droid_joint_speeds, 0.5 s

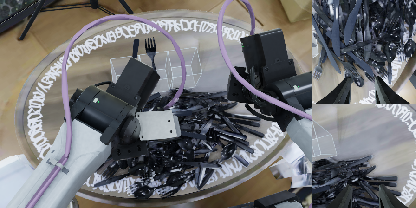R joints 5 69 58 -52 10 22, 287 -232 176, 45 -13 -88, -32 -95 -3, 29. L joints -41 89 76 -69 3 50, 225 26 165, 8 -13 -99, -100 2 -8, 25. Camera 68 12 805, 32 -7 -95, -21 -98 0

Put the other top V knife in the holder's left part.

[-0.50, 0.05, 0.05, -0.20, -0.14, -0.28, 0.67, -0.32, 0.31, 0.30, -0.03, -0.15, 0.02, 0.71]
